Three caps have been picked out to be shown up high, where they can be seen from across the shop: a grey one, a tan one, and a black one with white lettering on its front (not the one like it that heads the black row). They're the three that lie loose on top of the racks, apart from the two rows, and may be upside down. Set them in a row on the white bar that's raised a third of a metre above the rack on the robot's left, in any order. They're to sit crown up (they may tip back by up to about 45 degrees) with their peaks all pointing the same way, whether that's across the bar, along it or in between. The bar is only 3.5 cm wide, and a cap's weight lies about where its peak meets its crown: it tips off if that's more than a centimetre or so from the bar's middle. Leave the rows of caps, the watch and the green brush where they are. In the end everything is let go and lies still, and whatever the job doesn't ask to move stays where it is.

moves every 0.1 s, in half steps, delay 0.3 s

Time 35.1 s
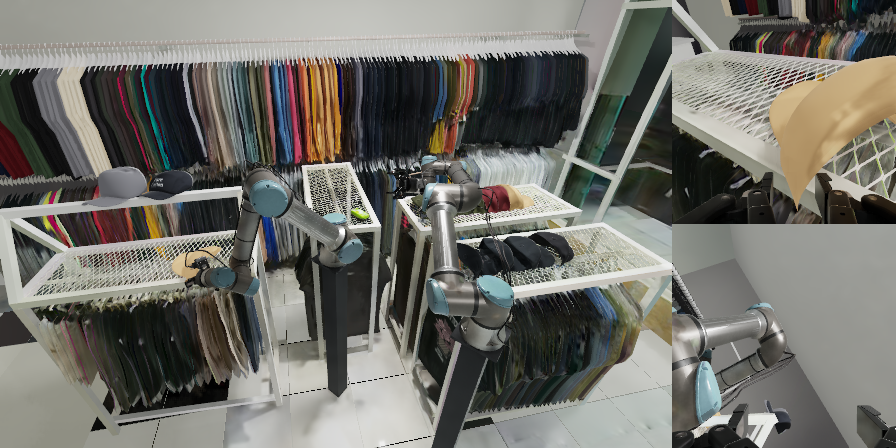C532 R553655599415470457504415552088 L338729516432550554567511574038

L497504505
L497504505501500498476
L499504504501500498489
L499504502499500498493
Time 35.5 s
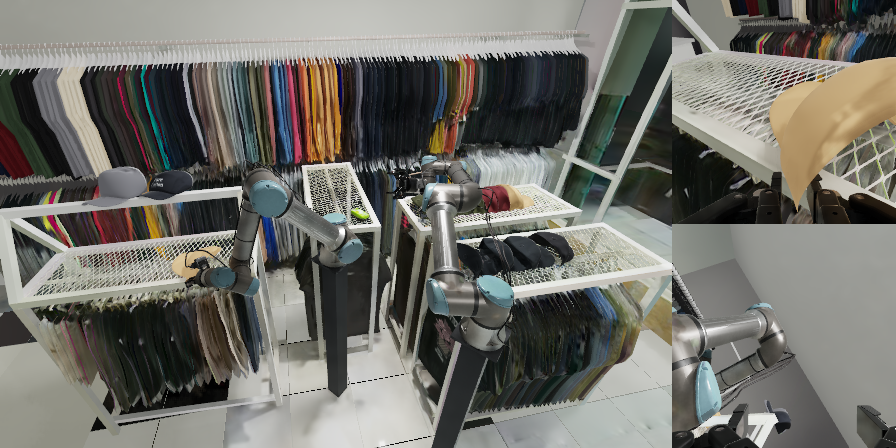C532 R553655599415470457504415552088 L338728516432550554567511574011

L500504500500500500493
L500480500500500500493
L500456500
L501412498501496496493
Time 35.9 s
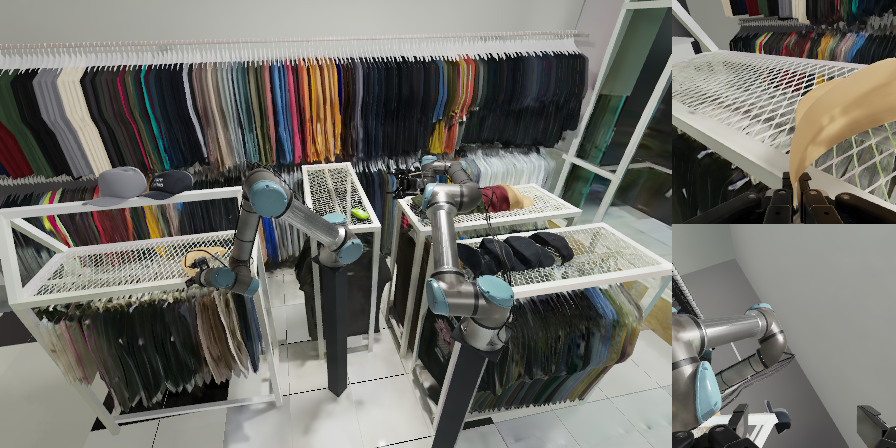C532 R553655599415470457504415552088 L337729517433550554567510574007

L503370495502492491493
L518344491510470468493
L532330487519450447493
L553332488527428431493
L570340491532412419493
